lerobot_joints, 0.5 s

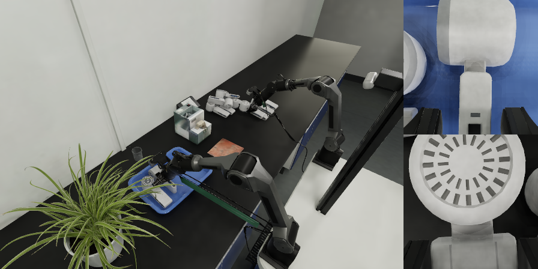R joints -9 116 -81 10 32 -16, 481 -352 81, 51 0 -86, 1 -100 0, 44. L joints 9 124 -89 -17 32 23, 524 343 56, 53 -7 -85, -6 -100 4, 35. Camera 0 741 842, 48 -60 -64, -78 -62 0
{"right_j1.pos": -9.1, "right_j2.pos": 116.1, "right_j3.pos": -80.6, "right_j4.pos": 9.8, "right_j5.pos": 32.2, "right_j6.pos": -16.4, "right_grip.pos": 45, "left_j1.pos": 8.8, "left_j2.pos": 124.2, "left_j3.pos": -89.2, "left_j4.pos": -16.6, "left_j5.pos": 32.4, "left_j6.pos": 23.5, "left_grip.pos": 36}

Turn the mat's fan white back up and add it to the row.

{"right_j1.pos": -9.1, "right_j2.pos": 120.6, "right_j3.pos": -75.7, "right_j4.pos": 13.4, "right_j5.pos": 23.4, "right_j6.pos": -20.7, "right_grip.pos": 4, "left_j1.pos": 7.4, "left_j2.pos": 129.0, "left_j3.pos": -93.6, "left_j4.pos": -16.1, "left_j5.pos": 29.2, "left_j6.pos": 22.2, "left_grip.pos": 32}
